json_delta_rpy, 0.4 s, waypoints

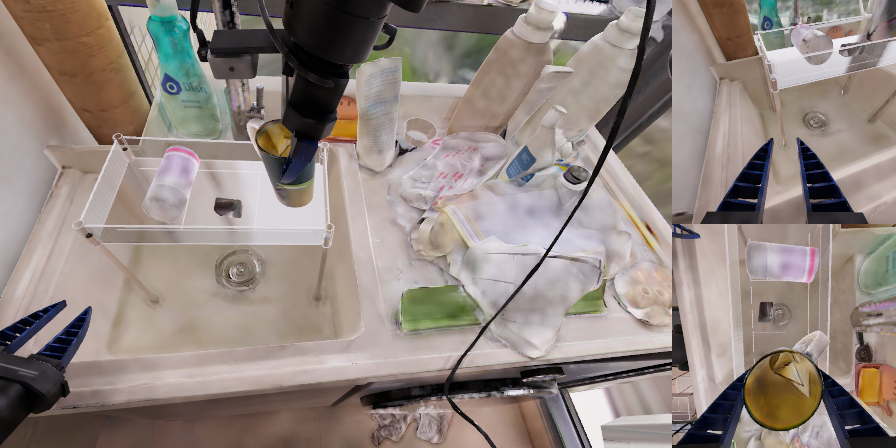R 434 3 185, 2 26 -97, 100 -3 1, 75. L 269 279 64, 86 -26 -44, -29 -96 -2, 29. Camera 115 7 507, 53 -15 -83, -10 -99 12

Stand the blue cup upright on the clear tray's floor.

{"right": {"position": {"x": 0.0, "y": 0.0, "z": -8.0}, "rotation": {"roll": -0.1, "pitch": 0.2, "yaw": 0.1}, "grip": 0.33}, "left": {"position": {"x": 0.2, "y": -0.3, "z": 0.2}, "rotation": {"roll": 0.0, "pitch": 0.1, "yaw": 0.1}}}
